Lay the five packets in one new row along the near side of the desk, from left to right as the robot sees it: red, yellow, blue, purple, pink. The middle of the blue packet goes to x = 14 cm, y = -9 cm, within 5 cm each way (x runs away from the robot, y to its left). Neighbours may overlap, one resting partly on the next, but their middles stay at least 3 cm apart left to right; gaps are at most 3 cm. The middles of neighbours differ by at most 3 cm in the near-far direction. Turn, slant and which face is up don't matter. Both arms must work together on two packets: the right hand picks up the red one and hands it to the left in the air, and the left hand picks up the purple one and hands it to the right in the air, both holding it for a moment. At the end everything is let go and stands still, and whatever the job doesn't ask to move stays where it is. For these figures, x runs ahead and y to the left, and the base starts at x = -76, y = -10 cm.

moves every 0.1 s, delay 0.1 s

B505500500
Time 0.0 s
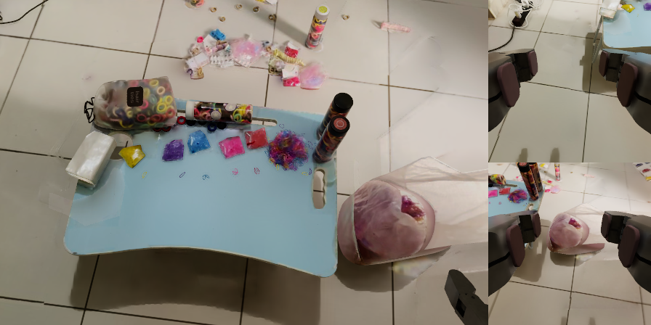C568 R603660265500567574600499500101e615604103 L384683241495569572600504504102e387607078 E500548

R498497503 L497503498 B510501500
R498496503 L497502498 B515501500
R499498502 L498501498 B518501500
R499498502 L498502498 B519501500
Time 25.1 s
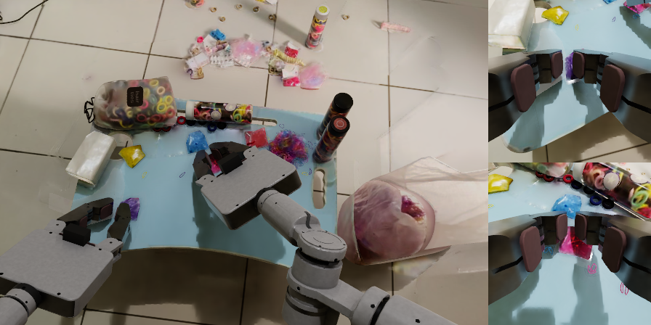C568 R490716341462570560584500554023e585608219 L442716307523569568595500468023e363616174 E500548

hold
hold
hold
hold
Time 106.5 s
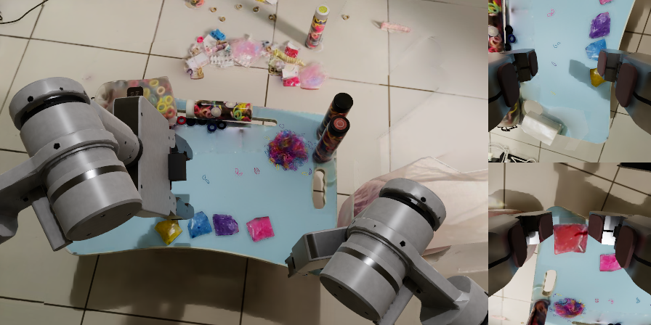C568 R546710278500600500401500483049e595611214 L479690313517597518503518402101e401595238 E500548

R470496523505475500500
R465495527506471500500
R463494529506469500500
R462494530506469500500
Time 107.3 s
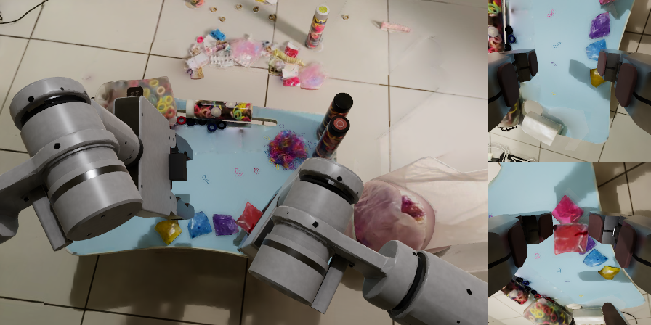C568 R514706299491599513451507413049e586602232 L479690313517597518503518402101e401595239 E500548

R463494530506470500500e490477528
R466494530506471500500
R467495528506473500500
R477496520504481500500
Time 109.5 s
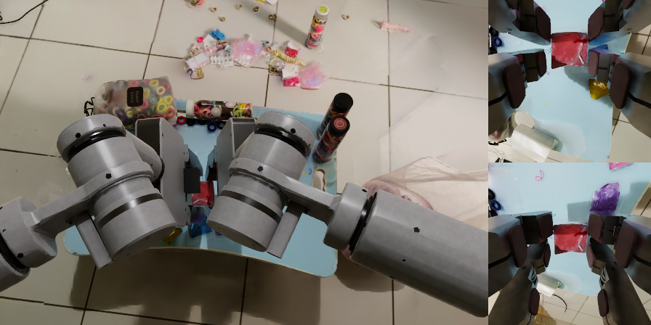C568 R494704313482597516504517401049e579590245 L484702313516597520504519402079e407597235 E500548

hold
L501499500500500500487
L501500500500500500482
L500501500500500500493
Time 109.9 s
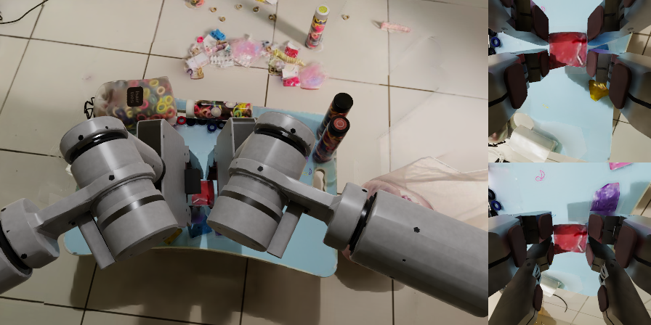C568 R494704313482597516503517401049e579590245 L484703312516597519504519402064e407597235 E500548

hold
L500500500500500500496
L500501501500500500495
L500501501500500500510
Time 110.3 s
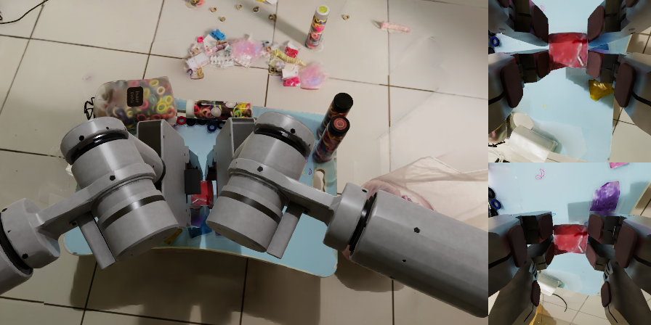C568 R493704313481597516503517401049e579590245 L484704312516597519504519402049e407597235 E500548

L500501500
L501501500500500500505
L500500500500500500505
hold
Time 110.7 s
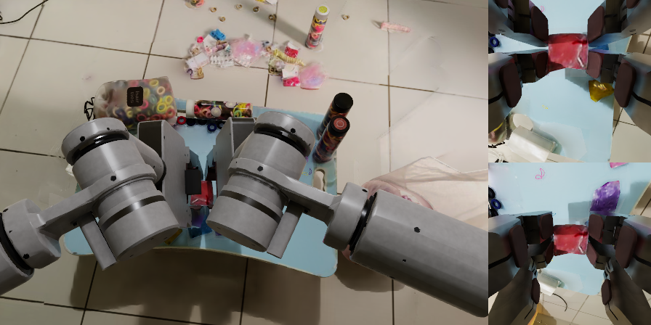C568 R493704313482597516503517401049e579590245 L484704312516597519504519402050e407597235 E500548

hold
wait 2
R500499499500500500540
R501499500500500500540
R501500500500500500528
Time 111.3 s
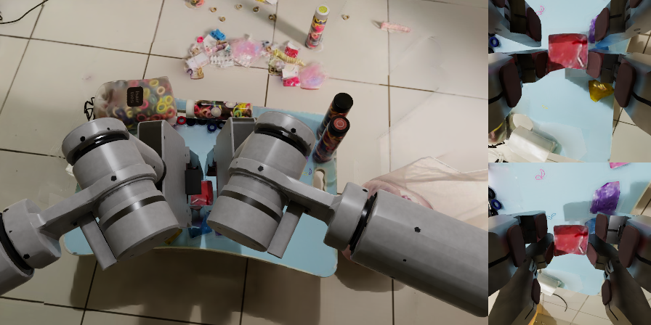C568 R493704313482597516503517401081e579590245 L484704312516597519504519402051e407597235 E500548

R500500500500500500514
R505498500500500500505
R511496500e515497505
R522493500e526498505
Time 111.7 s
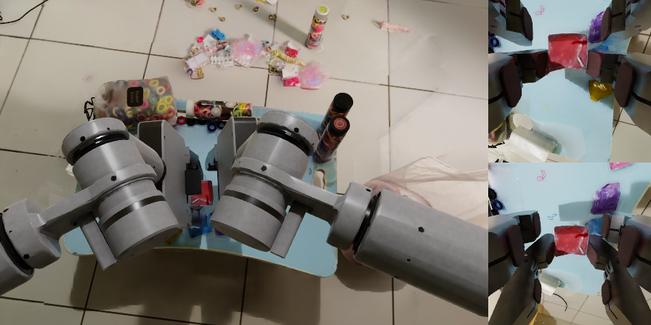C568 R495703313481597516503517401101e583590245 L484704312516597519504519402051e407597235 E500548

R532489501 L499501500
R541485501 L489503496498500501500
R546482501 L480504492497500501500
R548480501 L467506489495499502500
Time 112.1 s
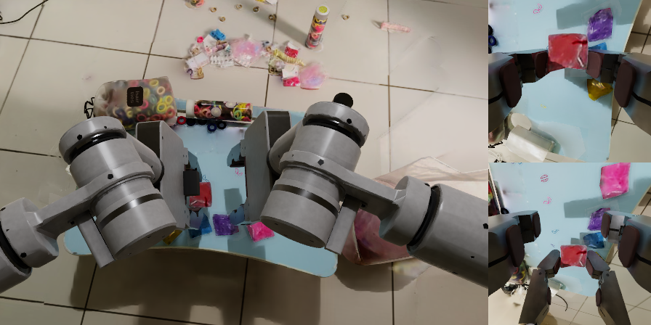C568 R511697314481597516503517402101e596590246 L481704311516597517503517402051e405597234 E500548

R548479500 L458508487494499502500
R535485501 L455509485494499502500
R522490501 L454510484494499502500
R511495500 L456510485494499502500
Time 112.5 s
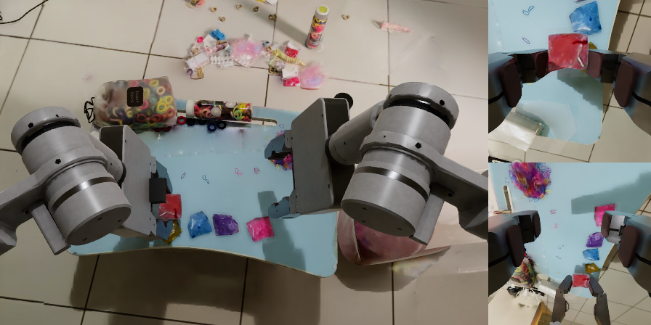C568 R525691315482597517503517402101e609590245 L466708305513599510504509400051e397599234 E500548

R503498500 L457509486494499503500
L469506490496499502500
L481504494497500501500
L491502497
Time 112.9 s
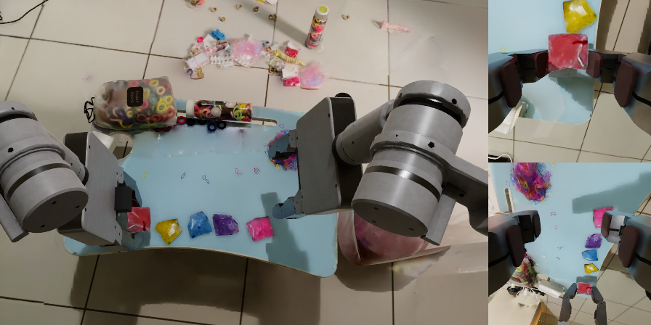C568 R526690315482597517503517402101e610590245 L451711299510599502505502400051e389600233 E500548

L497500500
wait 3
L499503499
L500505499
L500509498
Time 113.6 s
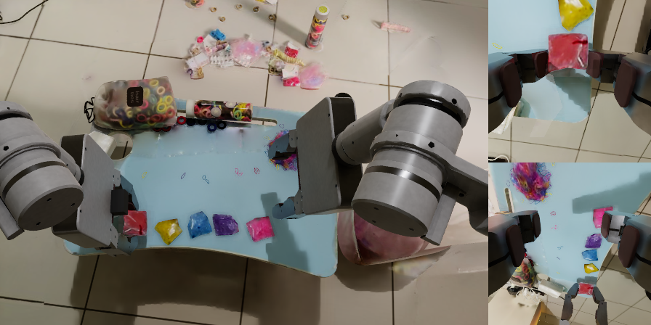C568 R526690315482597517503517402101e610590245 L450712298510599501505500400051e389600232 E500548

L500513497
L500512497
L500510498
L500507499
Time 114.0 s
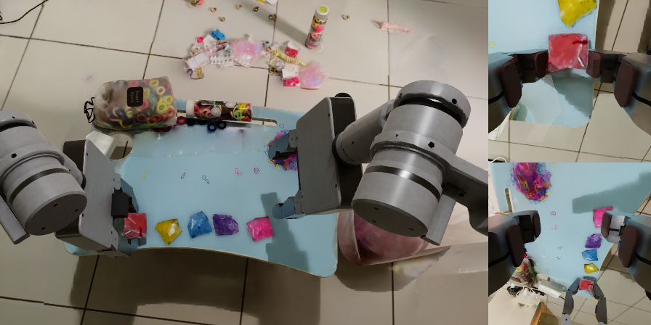C568 R526690315482597517503517402101e610590245 L449717298510599501505501400051e389601232 E500548

L500504499
hold
hold
hold
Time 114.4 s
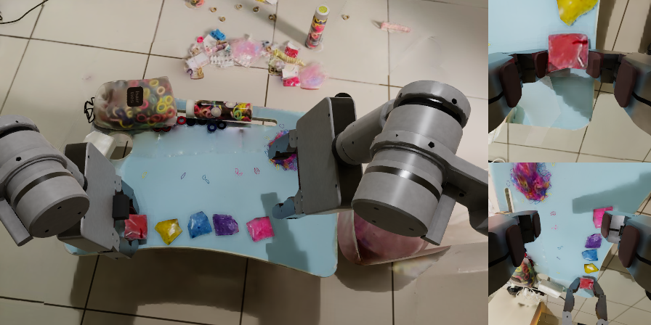C568 R526690315482597517503517402101e610590245 L449718297510599501505501400051e389601232 E500548

hold
L500499500500500500514
L500499500500500500514
hold
L500498500
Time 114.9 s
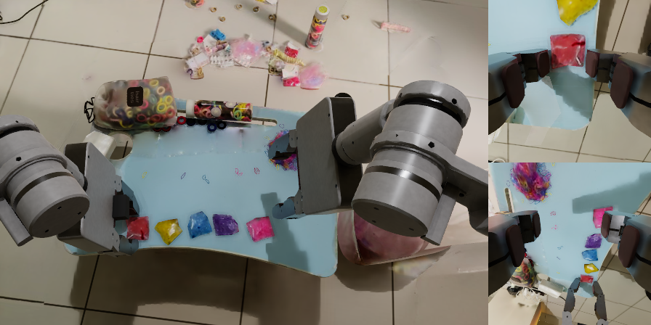C568 R526690315482597517503517402101e610590245 L449718297510599501505501400061e389601231 E500548

L500497501501500500513
L500497501500500500515
L500492500
L500486500
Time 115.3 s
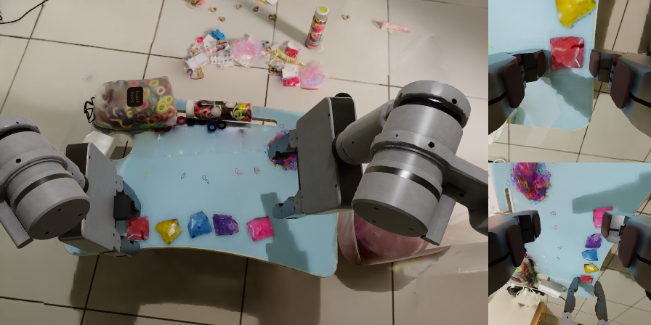C568 R526690315482597517503517402101e610590245 L449717296510600500504500400074e388601231 E500548

L496476501501500500527
L492468500501499500532
L479464501500500500510
L468463501
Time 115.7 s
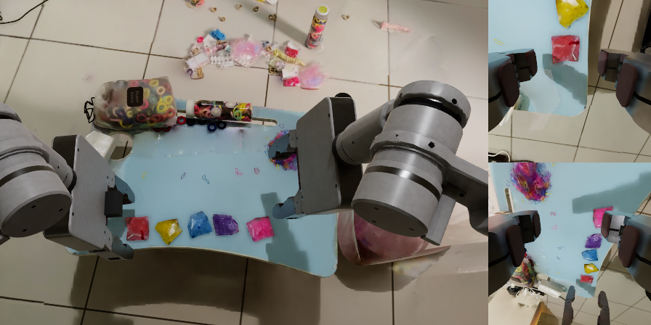C568 R526690315482597517503517402101e610590245 L446705295510599500505500400102e383601231 E500548

L460464503
L458465502
L469475502e480499496
L481484501e489500496
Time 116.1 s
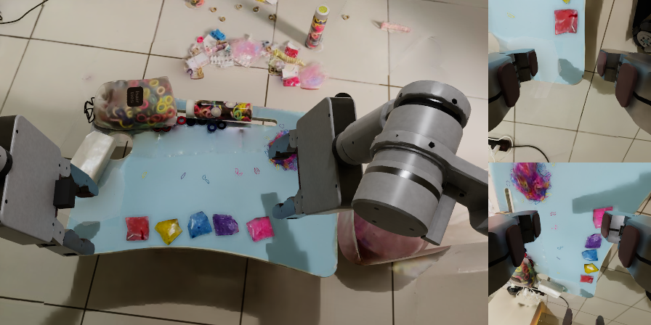C568 R526690315482597517503517402101e610590245 L430691296510600501505501400102e374600231 E500548

L492493500
L498498500
hold
hold
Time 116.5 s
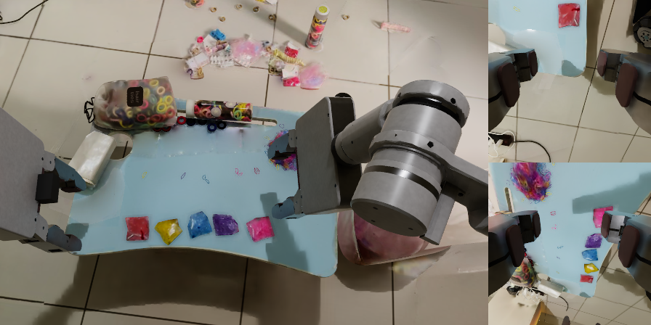C568 R526690315482597517503517402101e610590245 L429689296510599501505501400102e372599231 E500548

hold
hold
hold
hold
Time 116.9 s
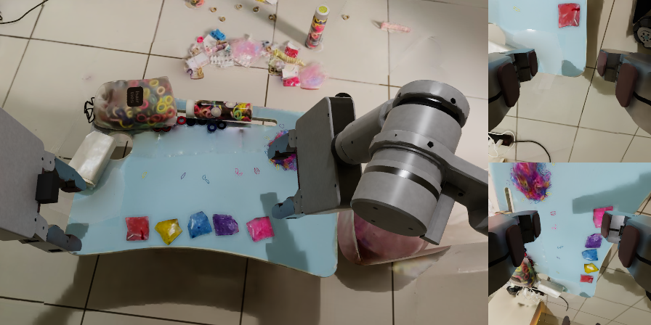C568 R526690315482597517503517402101e610590245 L429689296510599501505501400102e372599231 E500548

hold
hold
hold
hold
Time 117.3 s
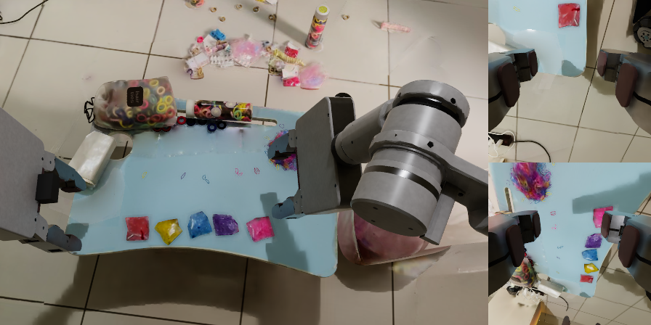C568 R526690315482597517503517402101e610590245 L429689296510599501505501400102e372599231 E500548

hold
hold
hold
hold
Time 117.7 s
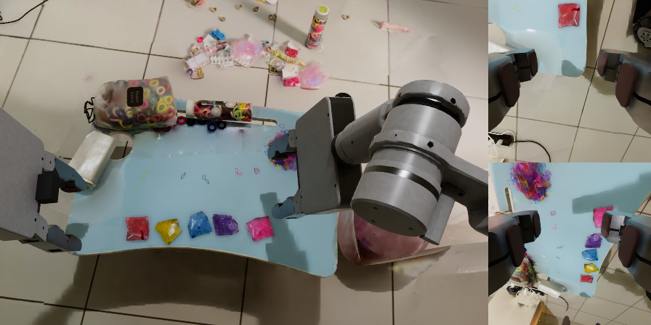C568 R526690315482597517503517402101e610590245 L429689296510599501505501400102e372599231 E500548

done
